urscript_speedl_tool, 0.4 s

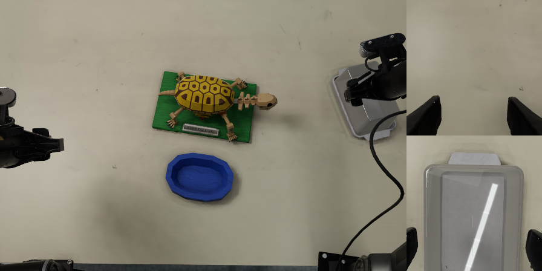R 350 798 378, -7 96 26, 97 0 24, 99. L -313 671 222, -1 92 40, 100 -1 4, 58. Camera 865, -1 94 33, 100 1 0

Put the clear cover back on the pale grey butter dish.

speedl(in_tool([-0.002, 0.000, -0.076, 0.00, 0.00, 0.02]), a=5) # right
rq_move(0) # right
speedl(in_tool([0.000, 0.000, 0.000, 0.00, 0.00, 0.00]), a=5) # left
rq_move(102) # left
